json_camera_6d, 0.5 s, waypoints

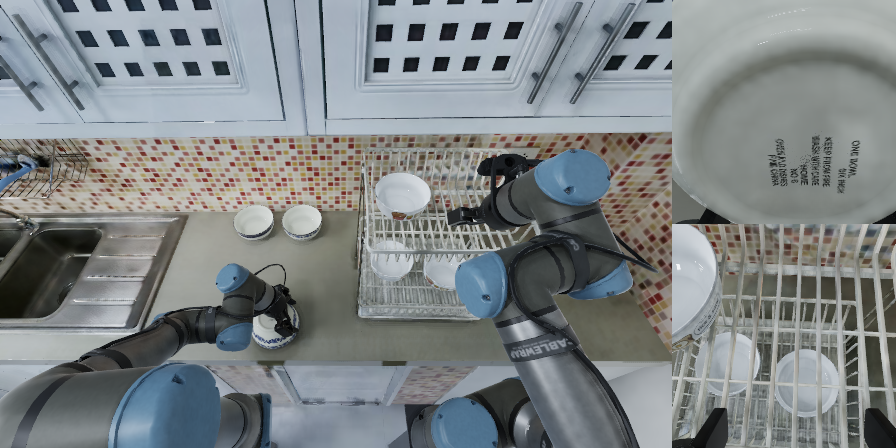R 311 -4 712, 0 17 99, 100 -3 0, 88. L -130 293 989, 39 53 75, -16 -76 62, 88. Camera 983, -2 -63 -78
{"right": {"position": [0.311, -0.004, 0.712], "rotation": [-0.031, -0.985, 0.171, 1.000, -0.031, 0.004], "gripper": 0.088}, "left": {"position": [-0.130, 0.293, 0.989], "rotation": [-0.906, 0.367, 0.212, -0.164, -0.764, 0.624], "gripper": 0.088}}

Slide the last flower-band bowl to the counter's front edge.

{"right": {"position": [0.311, -0.004, 0.712], "rotation": [-0.031, -0.985, 0.171, 1.000, -0.031, 0.004], "gripper": 0.088}, "left": {"position": [-0.163, 0.297, 0.987], "rotation": [-0.902, 0.382, 0.200, -0.184, -0.761, 0.622], "gripper": 0.087}}
